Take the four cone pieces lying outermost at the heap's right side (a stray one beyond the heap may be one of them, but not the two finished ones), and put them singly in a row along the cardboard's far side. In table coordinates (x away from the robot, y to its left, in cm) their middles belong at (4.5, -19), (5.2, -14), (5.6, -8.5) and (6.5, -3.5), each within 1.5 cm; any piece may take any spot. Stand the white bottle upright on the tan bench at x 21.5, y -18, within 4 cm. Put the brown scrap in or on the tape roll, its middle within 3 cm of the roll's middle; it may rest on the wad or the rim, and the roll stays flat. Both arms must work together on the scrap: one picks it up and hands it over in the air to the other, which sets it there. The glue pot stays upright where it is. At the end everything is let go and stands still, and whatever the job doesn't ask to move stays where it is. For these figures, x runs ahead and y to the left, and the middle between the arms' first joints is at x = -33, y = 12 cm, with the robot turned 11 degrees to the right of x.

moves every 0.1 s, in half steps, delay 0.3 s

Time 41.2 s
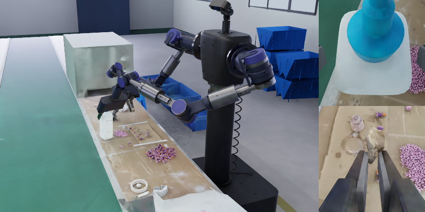C520 R459685746532571438411501455009e494680832 L423683716463579549580501560087e524638630

L509480486
L518460475
R507498481 L529446462
R514496463 L538438455
R526492437 L561458452502504501500e515522426
R531490416 L582480452504508501500e532542420
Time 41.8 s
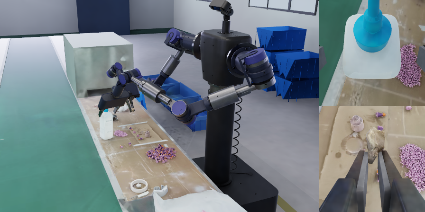C520 R459685745532571437411501455009e494680829 L427674712463578550580500559087e525640624

R534490410 L595500450503510503460
R534490410 L604510456505510504460
R534490408 L607516454507508503464
R536488409 L609514453507510503482
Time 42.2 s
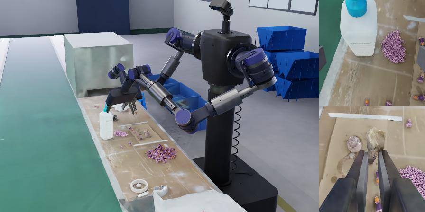C520 R464684731532571437410501455009e495681821 L441668703464577553583501556078e530645611

R536488409 L607514454506510502494
R534490410 L604514456506510502500
R529490423 L583512467503508503500e569544468
R525492439 L560510476504506501500e555534484
